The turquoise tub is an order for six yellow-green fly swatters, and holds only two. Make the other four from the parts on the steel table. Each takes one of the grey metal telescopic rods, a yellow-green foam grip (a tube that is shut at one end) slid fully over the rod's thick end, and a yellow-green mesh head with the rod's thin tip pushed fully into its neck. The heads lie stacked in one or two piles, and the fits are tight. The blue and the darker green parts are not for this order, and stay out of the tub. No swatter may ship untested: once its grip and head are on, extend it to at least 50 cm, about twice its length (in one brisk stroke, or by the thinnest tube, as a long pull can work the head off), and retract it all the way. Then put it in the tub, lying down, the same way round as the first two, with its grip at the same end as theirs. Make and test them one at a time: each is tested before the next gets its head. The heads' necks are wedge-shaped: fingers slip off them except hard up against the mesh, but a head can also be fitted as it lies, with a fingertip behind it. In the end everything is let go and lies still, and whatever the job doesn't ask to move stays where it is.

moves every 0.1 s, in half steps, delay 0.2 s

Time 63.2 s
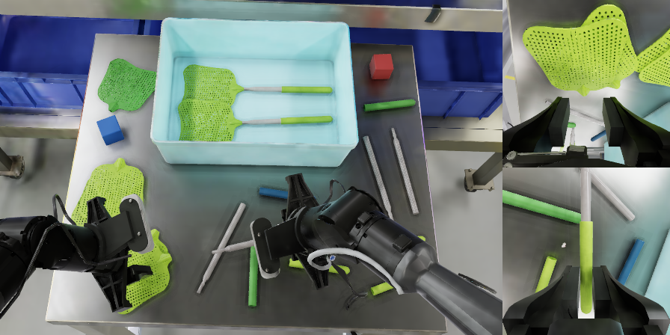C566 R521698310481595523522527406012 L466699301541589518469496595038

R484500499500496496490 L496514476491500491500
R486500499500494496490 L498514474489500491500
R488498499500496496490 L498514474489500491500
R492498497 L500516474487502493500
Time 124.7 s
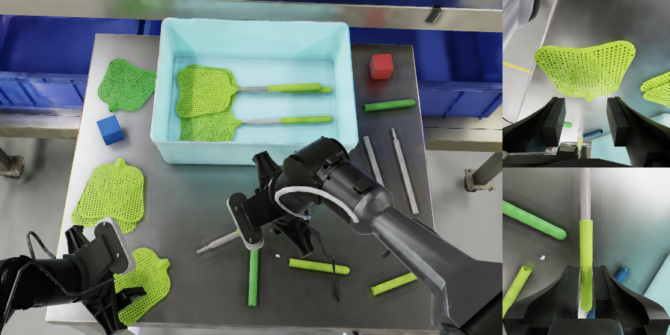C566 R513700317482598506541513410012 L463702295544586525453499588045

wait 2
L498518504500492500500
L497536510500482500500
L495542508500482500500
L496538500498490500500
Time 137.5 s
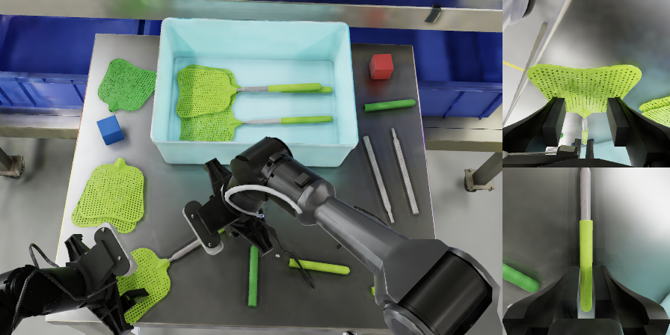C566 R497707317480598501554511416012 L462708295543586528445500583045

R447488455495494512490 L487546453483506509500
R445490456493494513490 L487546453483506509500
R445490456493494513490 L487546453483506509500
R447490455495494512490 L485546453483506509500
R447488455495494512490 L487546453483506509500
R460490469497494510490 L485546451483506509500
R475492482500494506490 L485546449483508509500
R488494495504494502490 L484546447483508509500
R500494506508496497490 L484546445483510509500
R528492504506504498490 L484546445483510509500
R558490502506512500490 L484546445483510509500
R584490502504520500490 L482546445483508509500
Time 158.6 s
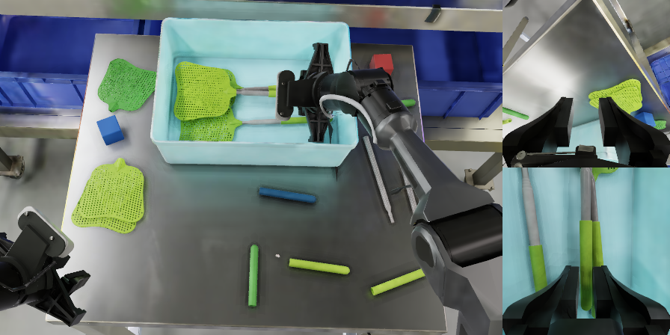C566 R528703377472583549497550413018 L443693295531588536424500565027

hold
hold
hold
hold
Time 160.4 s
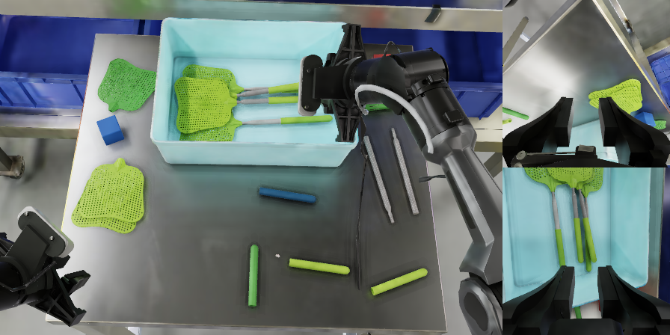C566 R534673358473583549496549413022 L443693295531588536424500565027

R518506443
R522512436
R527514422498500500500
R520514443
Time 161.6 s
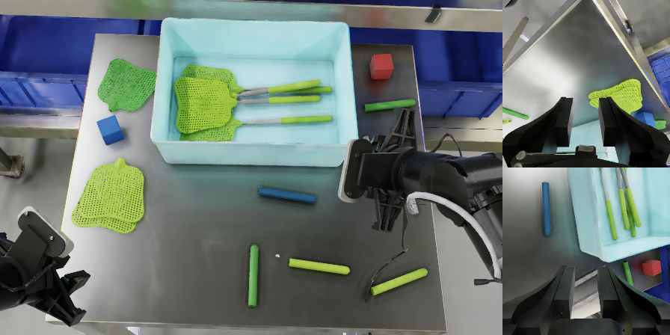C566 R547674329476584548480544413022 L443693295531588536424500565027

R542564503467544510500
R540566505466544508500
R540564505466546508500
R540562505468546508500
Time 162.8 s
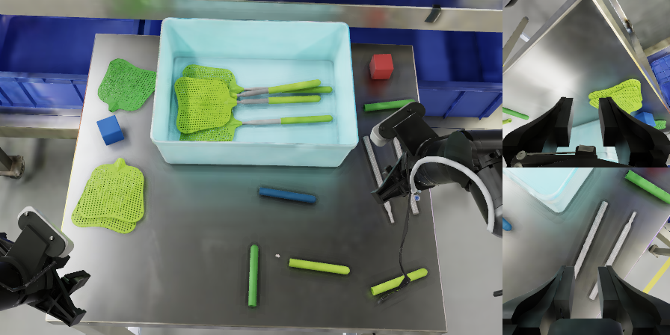C566 R564689334491594533416510447022 L443693295531588536424500565027

R531546486476528502500
R531544484476526502500
R531546482476528502500
R525540482478520499500
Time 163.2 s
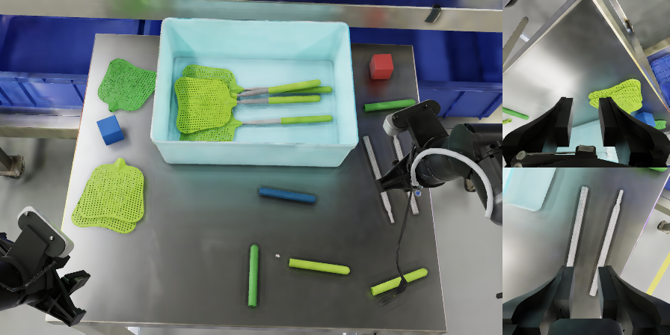C566 R569693335494596528407505464022 L443693295531588536424500565027

R521538481480516499504
R521536481480516499500
R523538480478518499500
R525538480478518499500
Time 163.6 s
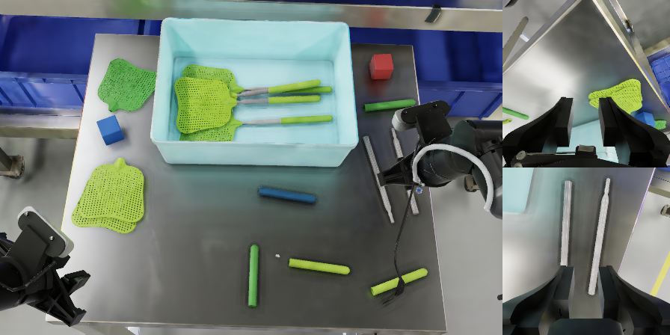C566 R571696335495597525403502475024 L443693295531588536424500565027

R525538478478518499500
R520534477480512497500
R516532477482508497500
R512528477482502497500
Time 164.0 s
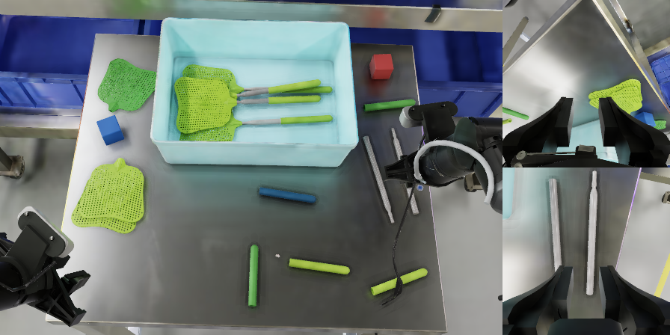C566 R573697335496597523401500485026 L443693295531588536424500565027

R510526477484500497500
R510526477484500497500
R510526477484500497500
R509522481486500499500
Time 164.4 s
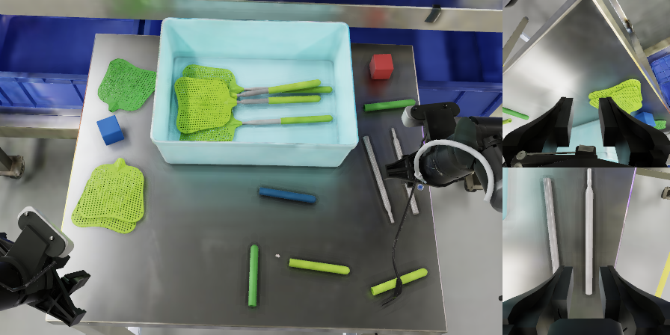C566 R574698335497598522401500487026 L443693295531588536424500565027

R505514488490500499500
R502506494
hold
hold
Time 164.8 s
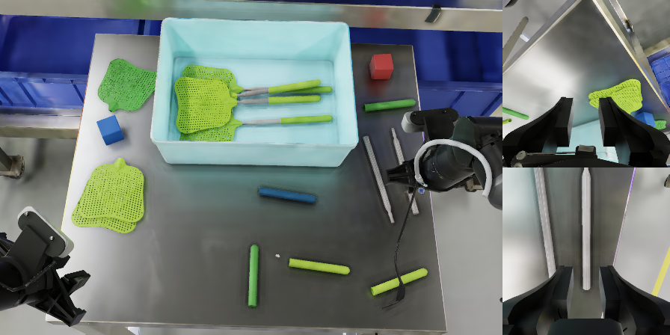C566 R575701332498599515401500487026 L443693295531588536424500565027

hold
R498514500
R498526500
R498532500
R498532502
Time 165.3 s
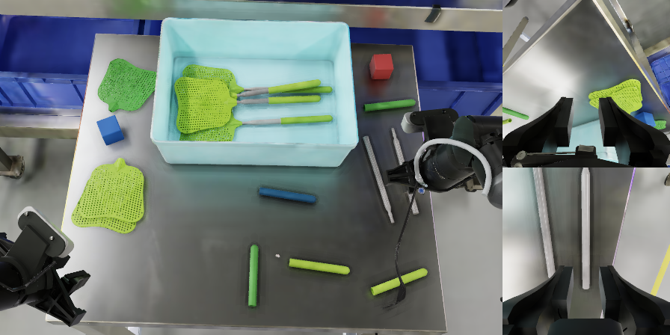C566 R575702332498599514401500487026 L443693295531588536424500565027

R498526502
R498524504
R498522504
R498522504
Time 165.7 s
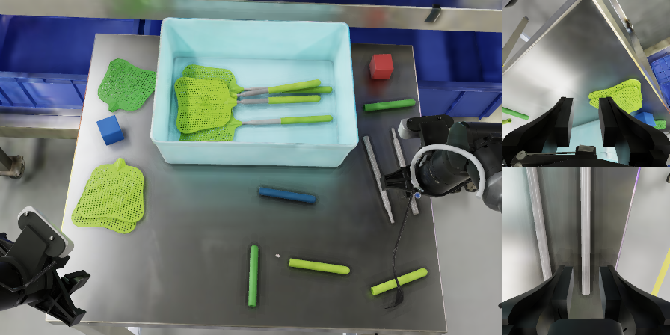C566 R576706332498599514401500487026 L443693295531588536424500565027

R496522502
R496518502
R498512502
R496506502
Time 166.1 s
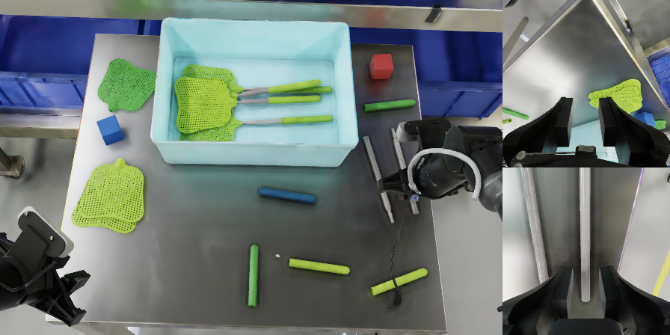C566 R576709332498599514401500487026 L443693295531588536424500565027

R496504502
R498504502
R496504502
R498504502
R498504502
R498504500
R498504500
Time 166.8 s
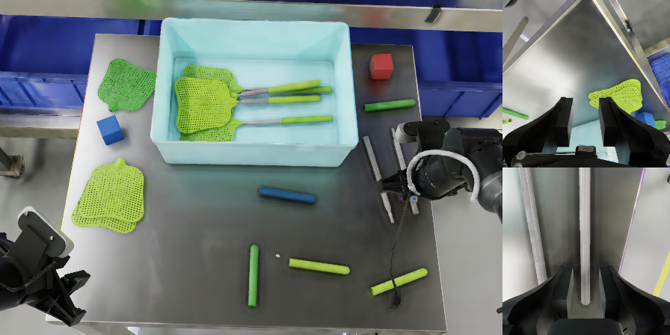C566 R576709332498599514401500487026 L443693295531588536424500565027

R498504500
hold
R498504500502500500474
R498504500502500500474
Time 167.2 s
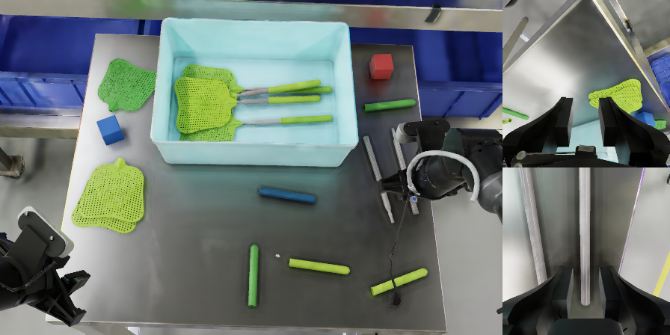C566 R576709332498599515401500487026 L443693295531588536424500565027

R500504498500500500487
R502504496498500500492
R502504496498500500492
R502504498498500500492
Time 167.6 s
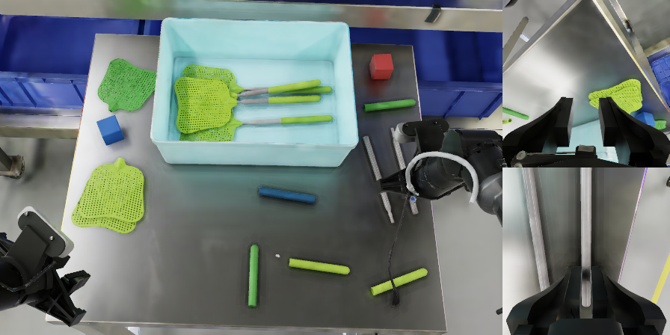C566 R575709333498599516401500487008 L443693295531588536424500565027

R502504498
R502504496
R502504496
R502504496
R502504496
R502504496
R502504496
R502504496
R500474494498498500492
R499446490
R496438468502480502492 L510494503511508509500
R491436453506466504492 L521486509519518519500
R488446441510454503492 L529482514528522526500
R483456433508452505492 L527478520532522530500
R481460431508450505492 L528476524536522530500
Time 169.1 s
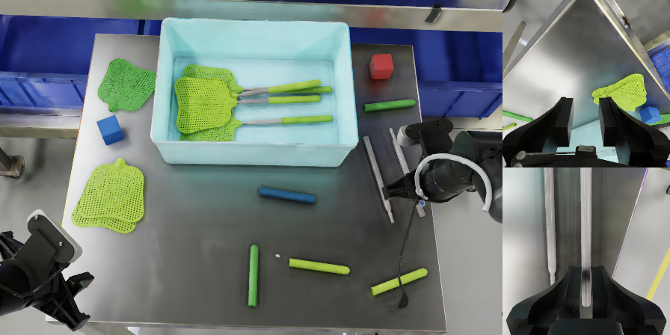C566 R574701327495598518404500473008 L446692295528588539431490572027

R479462431506450506492 L526472528538522530500
R471464434506452506492 L528470530540522527500
R464464436506452506492 L530466534542524527500
R442468446507454508492 L532466534542524527500
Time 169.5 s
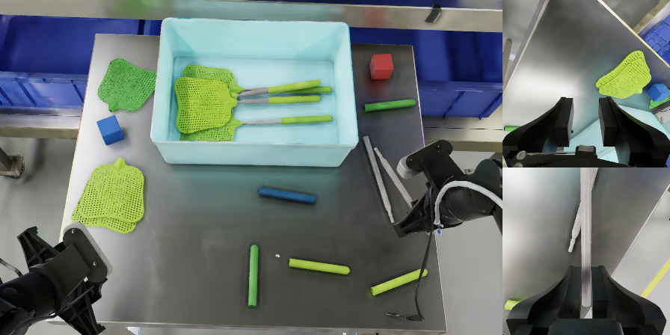C566 R572696318489597521413501450008 L450690296520586547443471577027

R425472455505454508492 L532466534540524525500
R430480469503466508492 L522472529534518522500
R425484481500472506492 L516476527530518522500
R415486490500478506492 L516478525528518522500
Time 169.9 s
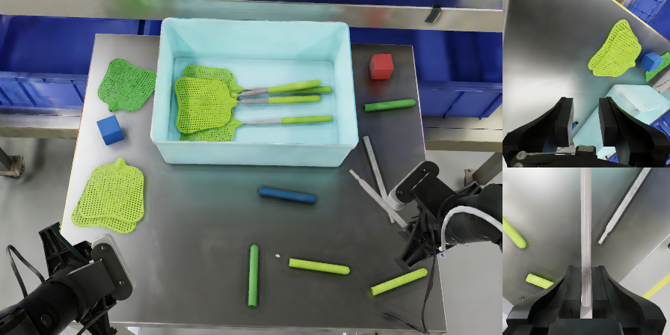C566 R563691309482596522431503428008 L456686298517578560459450576027

R403486494500478506492 L518476525530518524500
R430486501500486506492 L512478523525514520500
R430488507500488506492 L512476525527514520500
R422488509502486504492 L512474525530516522500
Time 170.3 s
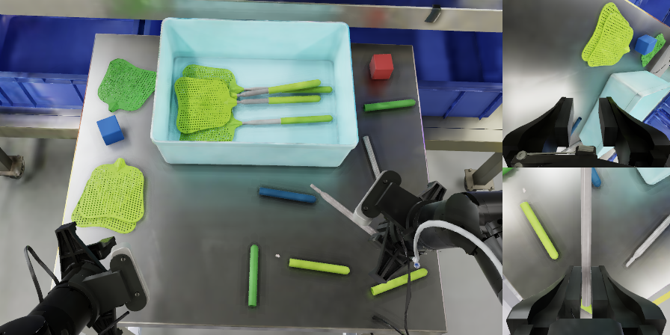C566 R552690307478595520440503420008 L459685299516575565469442575027

R408488510502482506492 L516472527532518524500
R429488511502488504492 L512474525527514520500
R429488511504488506492 L512472527527514520500
R421488511504486506492 L512470527530516524500
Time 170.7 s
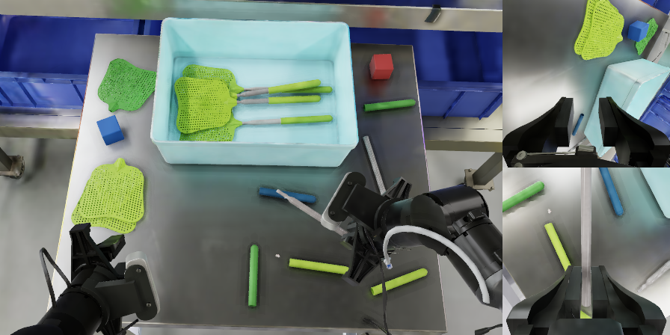C566 R541689307475595519448503414008 L461684300515570569479434572027

R407486512504482506492 L516468529534518526500
R427486511504488504492 L510468527531514520500
R427484511504488504492 L510468527531514520500
R420484509504486506492 L512466527534514522500
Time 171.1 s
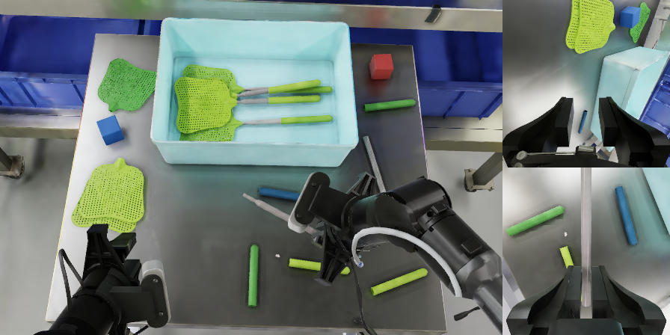C566 R529688307472594518457504410008 L465683301516567573491428568027

R406482510506482506492 L516464527536516526500
R426484509504488506492 L510464525531512520500
R424482509505488508492 L510462527533512520500
R425480511505488508492 L510462527534512522500
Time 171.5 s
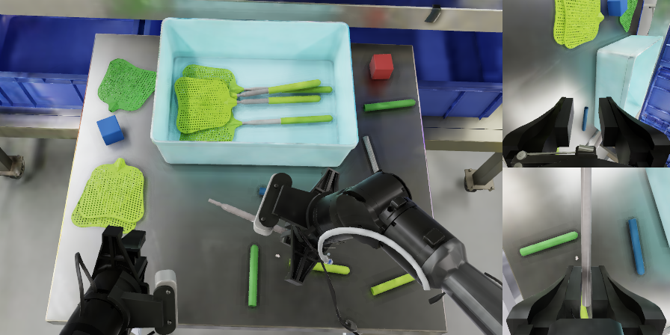C566 R518687307470594516466505406008 L468682302517562577502422563027

R420480509507486508492 L510460527536514522500
R426480507506488506492 L510460527533512520500
R448480507504492506492 L506462526531510516500
R456478507504494506492 L506462524531510516500
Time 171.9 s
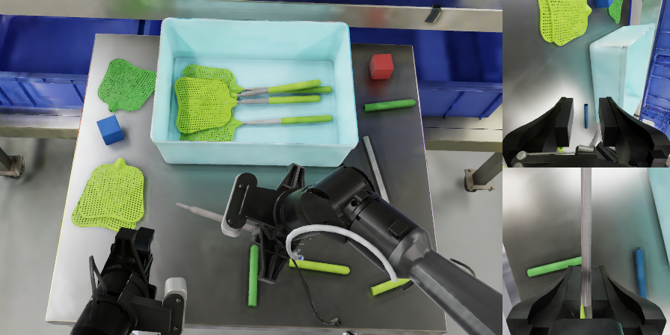C566 R507687308468594515473506404008 L470681303518558580512418556027

R462480507502494506492 L506460524531510516500
R464480504502494506492 L506460524531508516500
R468480502502494506492 L506460524529508516500
R470480500502496506492 L504460524529506514500
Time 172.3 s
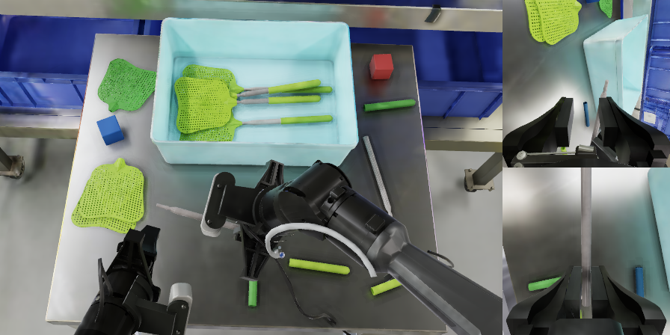C566 R501687309467593515477508403008 L472681303520554582519416551027

R472478500502494506492 L503458522529506514500
R472478500502494506492 L503458522529506512500
R472478500502494504492 L501458522529506512500
R478478497502496504492 L499460522527504512500
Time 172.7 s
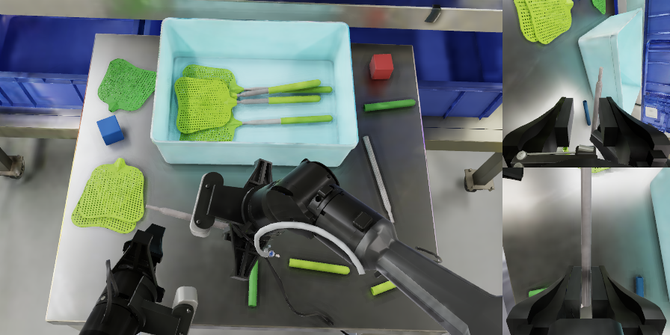C566 R497686309466593515480508402008 L473680304521552583524415547027

R484480499 L499460520525504510500
R490480499 L497462520525502508500
R492478501 L497462520524502506500
R492478501 L497462520524500504500
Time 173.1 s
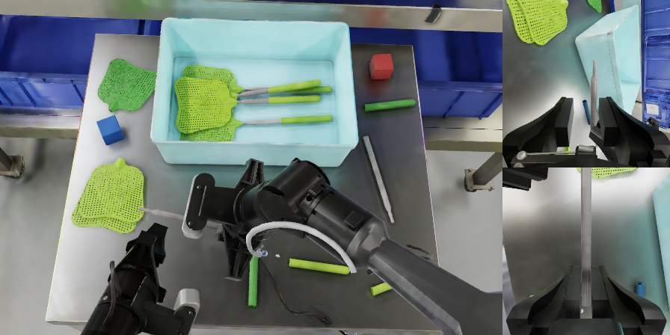C566 R495687309466593514482508402008 L473680304521551583527415545027

R492478501 L497462518522500505500
R494482500 L497464516520500505500
R496486500 L499472512514500503500
R498490498 L501480510510502501500
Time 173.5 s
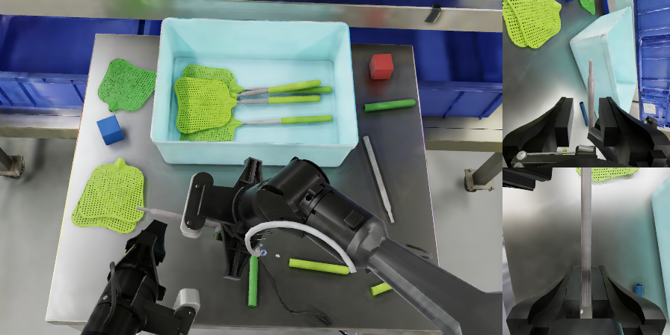C566 R495685309466593515482509402008 L473678305520547586528413541027

R498492498 L502488506506502500500
R498494498 L502492502
R498496498 L498498502
hold
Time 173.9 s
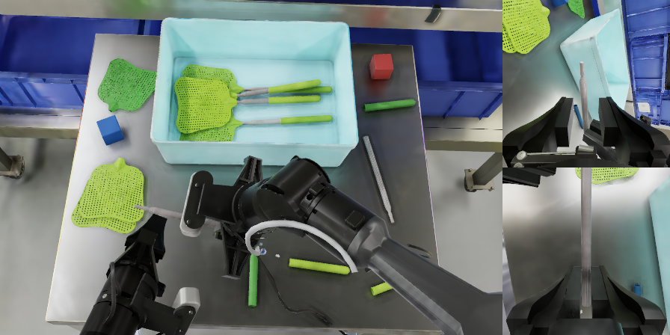C566 R495685309465593515482509402008 L473675306521543588530412536027

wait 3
L503508510
L505514520500498498500
L509516519
L513518517
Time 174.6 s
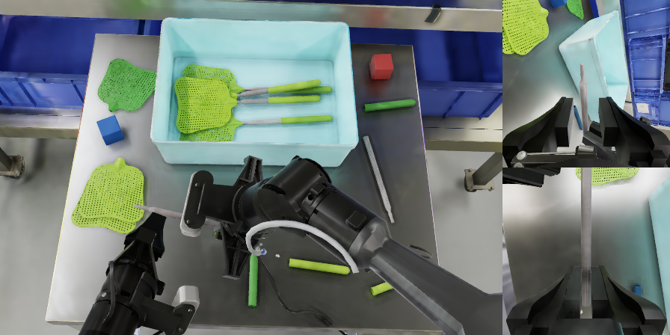C566 R495684309465592515482509402008 L473675308520542588529411536027

L511518515
L509516515
L509514511498500498500
L507512512
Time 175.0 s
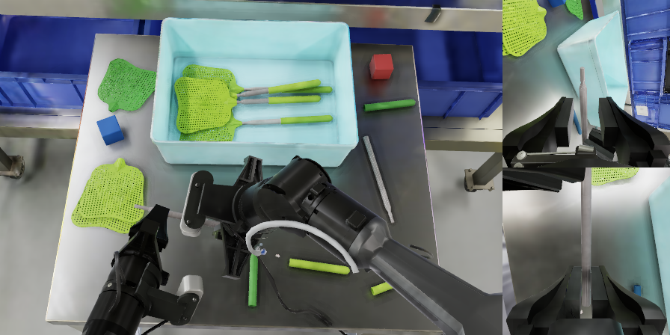C566 R495684309465592515482509402008 L474677311520542589528411536027

L507512514
L505512514
L505510510498500500473
L504506504498500500473
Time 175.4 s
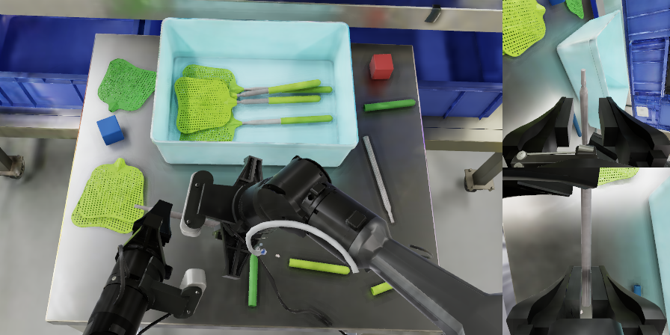C566 R495684309465592515482509402008 L475679313520542589528411536027

L502504502498500500486
L502502500498500500493
L502502500498500500493
L502502500498500500493
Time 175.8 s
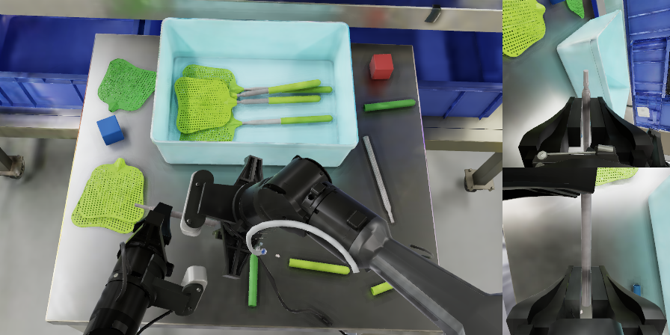C566 R495684309465592515481509402008 L475679314520542589527411536008

hold
hold
hold
hold
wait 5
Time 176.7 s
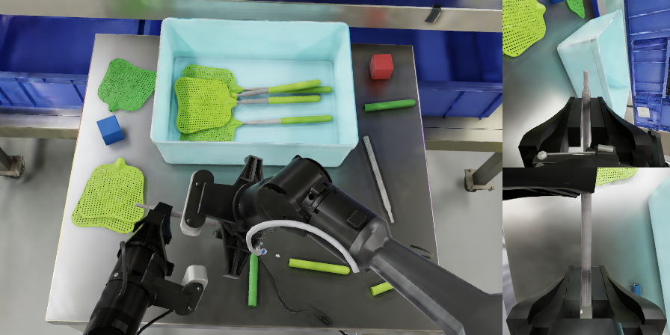C566 R495684309465592515481509402008 L475679314520542588527411536008

hold
R500500500500500500514
R500500500500500500505
hold
L496496502
R502500504 L494494502
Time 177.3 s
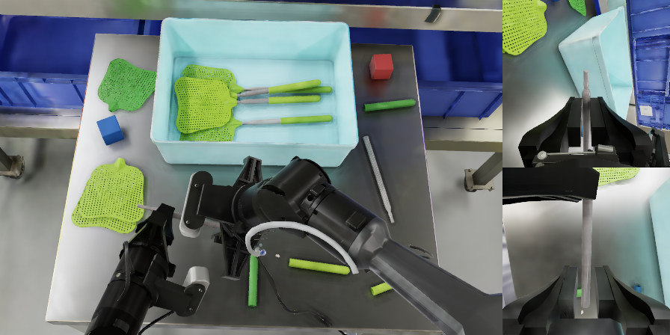C566 R494684309465592515482509402015 L476680314521543588529412537008

R502500504 L496494502
R502500504 L496496502
R502500504500500500513 L496496502
R502500504500500500513 L496496502
R502500502500502500507 L496496502
